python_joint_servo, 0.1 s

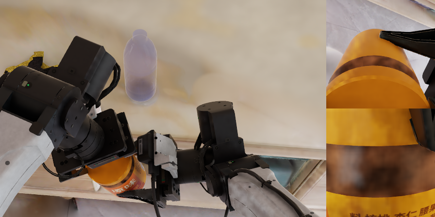R joints 15 95 51 -2 -68 -52, 303 22 48, 1 96 -27, 99 3 12, 73. L joints -25 96 99 -80 10 -43, 300 50 118, 14 -25 -96, 27 -92 28, 73. Camera 13 -14 751, 51 -4 -86, -1 -100 4
right.servo_j([0.259, 1.665, 0.891, -0.040, -1.191, -0.902])
right.gripper.move(0.073)
left.servo_j([-0.434, 1.673, 1.734, -1.395, 0.166, -0.752])
left.gripper.move(0.073)

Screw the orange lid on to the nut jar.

right.servo_j([0.252, 1.664, 0.891, -0.040, -1.196, -0.907])
right.gripper.move(0.033)
left.servo_j([-0.442, 1.701, 1.744, -1.408, 0.159, -0.687])
left.gripper.move(0.069)
